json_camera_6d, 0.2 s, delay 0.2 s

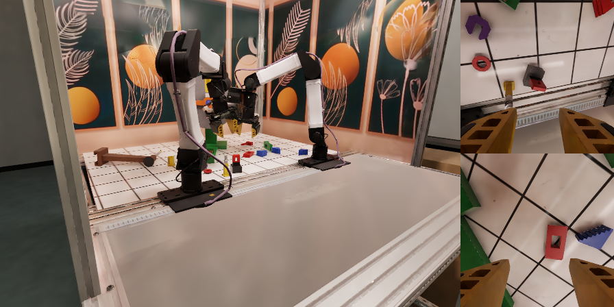R 76 -91 1201, -6 90 44, 92 22 -32, 59. L -13 -79 958, 23 90 37, 83 -38 41, 40. Camera 328, 0 -96 -26
{"right": {"position": [0.076, -0.091, 1.201], "rotation": [0.381, -0.385, 0.841, 0.923, 0.217, -0.319], "gripper": 0.059}, "left": {"position": [-0.013, -0.079, 0.958], "rotation": [-0.513, -0.212, 0.832, 0.827, -0.382, 0.413], "gripper": 0.040}}

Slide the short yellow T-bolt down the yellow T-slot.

{"right": {"position": [0.083, -0.062, 1.174], "rotation": [0.437, -0.231, 0.869, 0.899, 0.118, -0.421], "gripper": 0.060}, "left": {"position": [-0.014, -0.062, 0.915], "rotation": [-0.497, -0.191, 0.846, 0.864, -0.193, 0.464], "gripper": 0.040}}
